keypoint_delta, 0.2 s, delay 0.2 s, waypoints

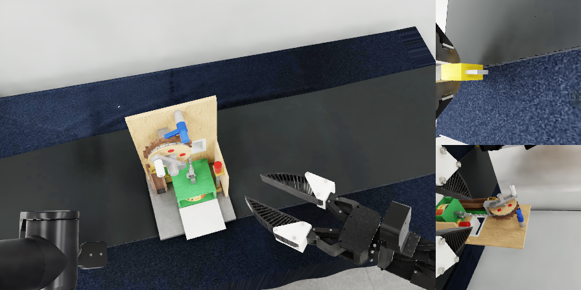R 74 781 291, -82 28 51, 53 1 85, 49. L -420 958 179, -52 85 7, 11 15 -98, 21. Camera 1007, 0 90 44, 100 0 0

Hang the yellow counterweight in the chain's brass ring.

R500500500498500497504501504 L575474501516497584507489532
